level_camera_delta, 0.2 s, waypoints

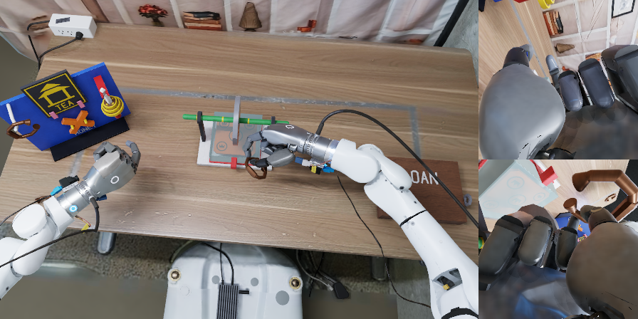R 26 870 369, -63 73 -28, 37 -4 -93, 5, tips -53 -157 226, -54 -171 227, -28 -136 138, -7 -141 132, 7 -153 121. L -304 880 408, -19 37 91, 81 -47 35, 23, tips -63 150 220, -63 183 219, -32 148 126, -15 158 120, 5 161 111. Camera 1036, 0 92 39, 100 0 0

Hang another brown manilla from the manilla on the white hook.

R483496499493502508495t500500500 L567494499485511484503i500500500
